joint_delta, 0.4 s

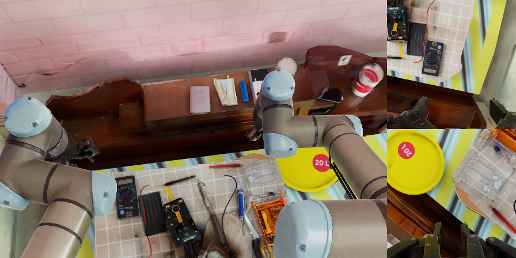R joints 87 -61 107 -136 -90 -45, 582 -210 84, -1 0 -100, -67 74 0, 31. L joints 73 -91 115 -114 -91 -31, 470 300 260, 0 0 -100, -26 97 0, 88. Camera 168 21 1267, 35 -3 -94, -7 -100 0

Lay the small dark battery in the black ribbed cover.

R469364717414501170503 L500500500500500500499
